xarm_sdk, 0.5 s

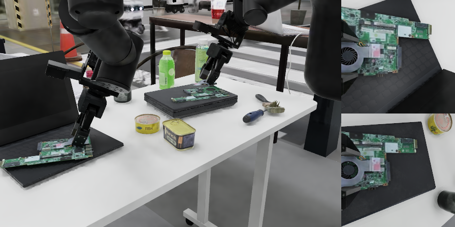R 556 -302 86, 17 42 -89, 91 -41 -2, 50. L 531 215 37, 18 40 -90, 90 -44 -2, 51. Camera -190 567 413, 68 -63 -37, -68 -73 0
right.set_servo_cartesian([555.6, -302.1, 86.2, -178.9, -26.8, 65.3])
right.set_gripper_position(401)
left.set_servo_cartesian([531.4, 214.9, 37.1, -179.0, -25.9, 63.6])
left.set_gripper_position(403)

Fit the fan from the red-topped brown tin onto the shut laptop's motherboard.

right.set_servo_cartesian([555.9, -317.1, 73.4, -178.4, -26.4, 67.4])
right.set_gripper_position(287)
left.set_servo_cartesian([531.3, 215.0, 37.3, -179.0, -25.9, 63.6])
left.set_gripper_position(289)
